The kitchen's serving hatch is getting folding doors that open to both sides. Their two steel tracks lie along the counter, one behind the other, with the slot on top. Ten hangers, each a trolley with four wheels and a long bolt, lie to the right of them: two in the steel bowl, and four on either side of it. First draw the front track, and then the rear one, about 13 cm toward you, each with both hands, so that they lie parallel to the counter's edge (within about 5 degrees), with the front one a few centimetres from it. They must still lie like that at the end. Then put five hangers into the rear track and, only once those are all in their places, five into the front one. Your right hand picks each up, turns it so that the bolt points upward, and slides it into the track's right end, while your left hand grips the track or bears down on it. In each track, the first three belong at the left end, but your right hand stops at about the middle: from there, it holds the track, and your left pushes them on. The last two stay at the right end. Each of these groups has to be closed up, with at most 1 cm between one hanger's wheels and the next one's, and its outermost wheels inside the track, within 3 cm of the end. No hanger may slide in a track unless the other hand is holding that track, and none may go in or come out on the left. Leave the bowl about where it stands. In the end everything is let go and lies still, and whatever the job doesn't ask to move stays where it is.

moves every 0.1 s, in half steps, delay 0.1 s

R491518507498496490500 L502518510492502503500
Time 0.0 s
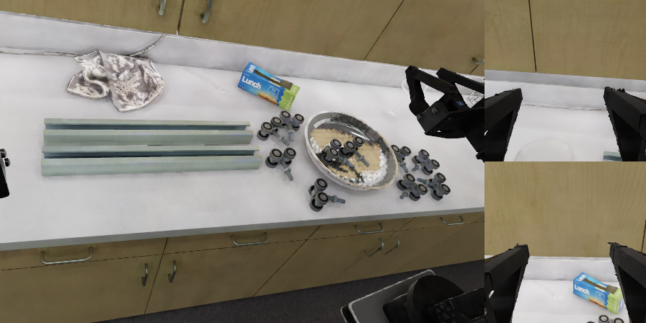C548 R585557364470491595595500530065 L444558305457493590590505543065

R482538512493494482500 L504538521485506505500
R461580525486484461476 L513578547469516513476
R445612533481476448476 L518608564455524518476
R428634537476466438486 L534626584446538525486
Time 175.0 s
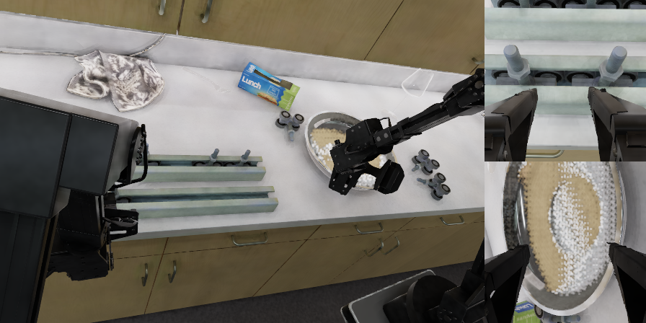C548 R618644395563560550473577442064 L470660345479557579597503523040

R612494534549598549500
R614502533548596546500
R614508533549596544500
R616512534551598543500
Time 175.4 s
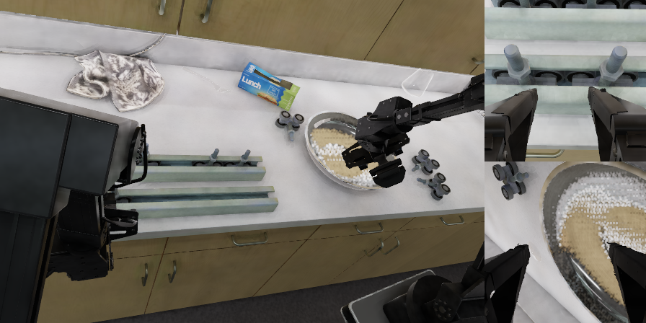C548 R638642402567568529430571497064 L470660345479557579597503523040

R620514535552598541500
R624520535555596540500
R628524537557596539500
R630532536558596538500
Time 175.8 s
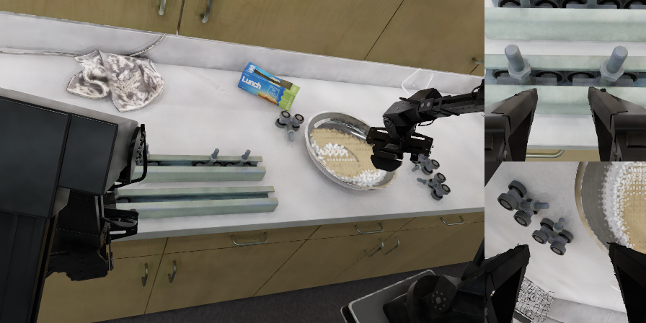C548 R658644408561578515432543559064 L470660345479557579597503524040

R633538534559596536500
R635546531557596535500
R635550529558594533500
R611546519547576527500
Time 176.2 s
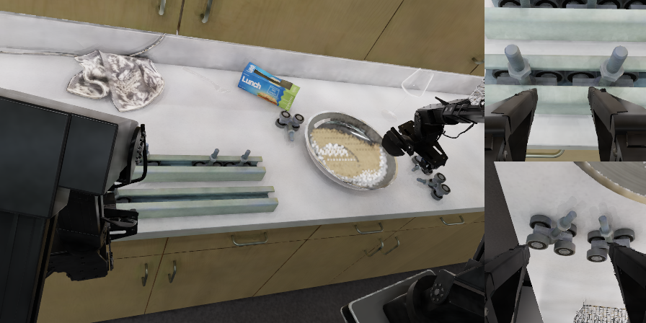C548 R681652413550586510474504597064 L470660345479557579597503524040

R589536516539560521500
R548518514523532512500
R521502511514514504500
R507494509506504500500
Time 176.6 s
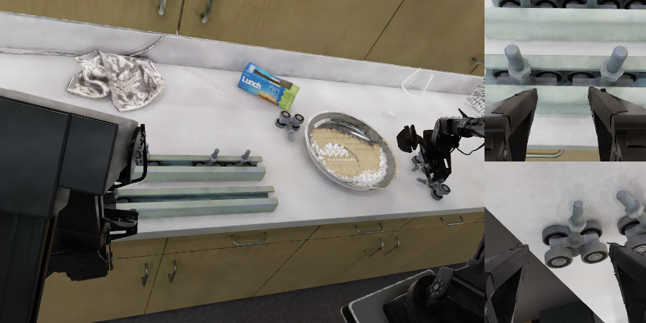C548 R694659413543589511507485599064 L470660345479557579597503524040

R505492509
R505490509
R506492507
R504492506
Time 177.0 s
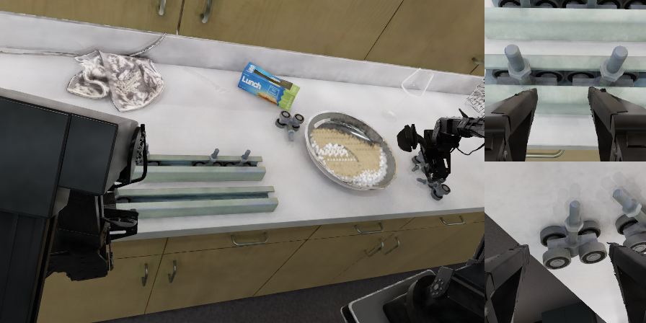C548 R694659414543589511508484598064 L470660345479557579597503524040

R503494503
R503494503
R502498501
hold
hold
R502496501
R502496501
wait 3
R504510502501502498465
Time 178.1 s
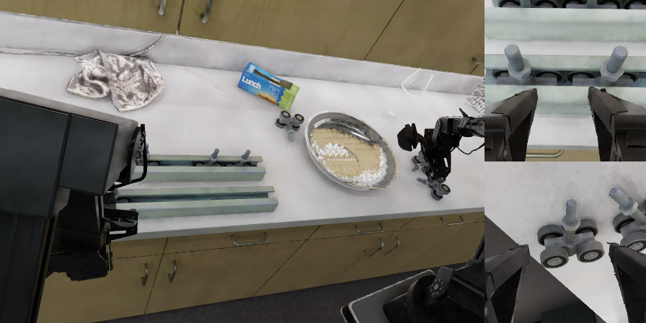C548 R694659415543589512508483598064 L470660345479557579597503524040

R507522505501502498465
R516544509501504498478
R518568510499506497495
R522572505499506497500
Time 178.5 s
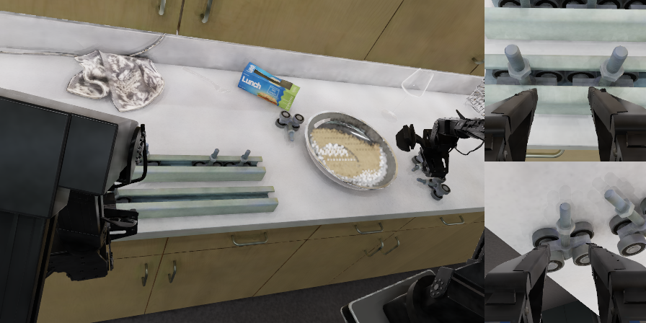C548 R696662417545589513509481598030 L470660345479557579597503524040

R523564501497506497500
R524552499
R522544499
R515532495
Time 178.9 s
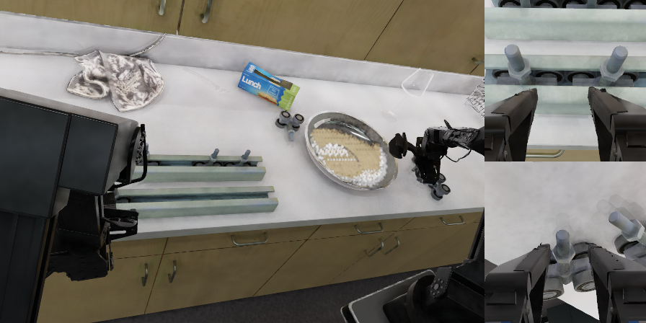C548 R699671419546588512511481598030 L470660345479557579597503524040

R509520493
R503512493
R500510494
R501510492
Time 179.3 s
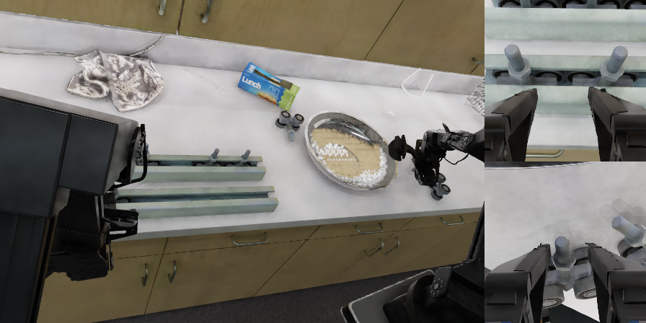C548 R701673419547588512512481597030 L470660345479557579597503524040

R500512494
R502508494
R504504495
hold
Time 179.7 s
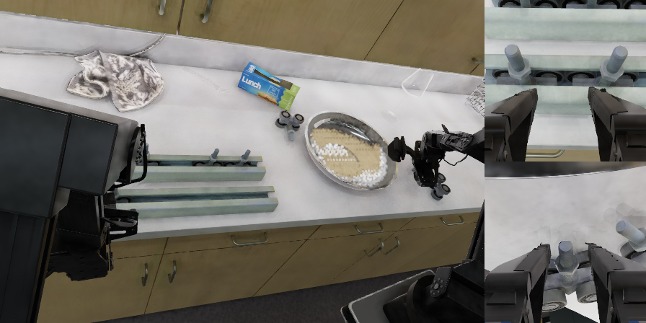C548 R701674418547588511512482598030 L470660345479557579597503524040

hold
hold
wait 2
R498500499499500502470
R500498500502500501470
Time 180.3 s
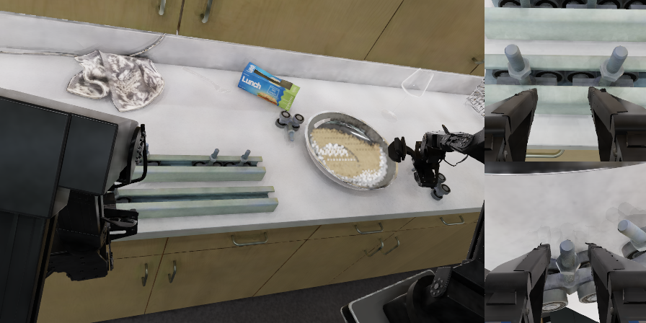C548 R701674418547588511512482598023 L470660345479557579597503524040

R500500500500500500483
R500500500500500500489
R500500500500500500489
R500502500500500500489
R501498498
R501494498
R498476499 L493500497
R497456501 L484500497
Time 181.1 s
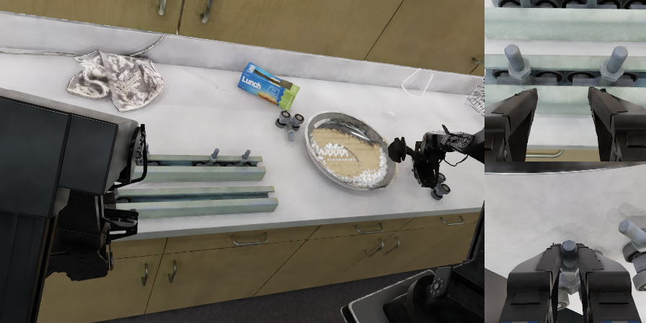C548 R701674418546588510512482598011 L470660345479557579597503523040

R500432496494492498490 L464502493
R499412497489484491490 L450502490
R498404488472464479490 L448504493
R494406482457446469490 L454506496
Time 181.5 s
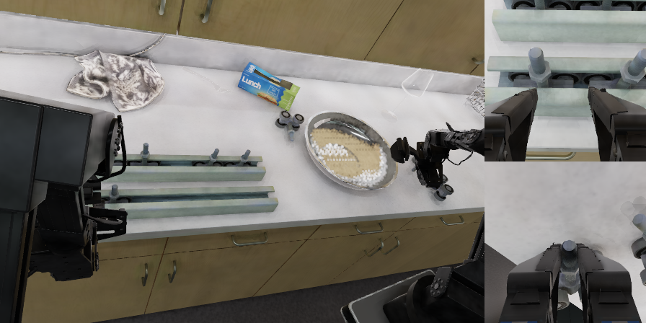C548 R700670413547588506506491599011 L464660344479557579597503524040

R484408482441428460490 L471510512
R479406483434418455490 L482512527
R477392493431414452490 L490520535
R477384499432414450490 L492524534
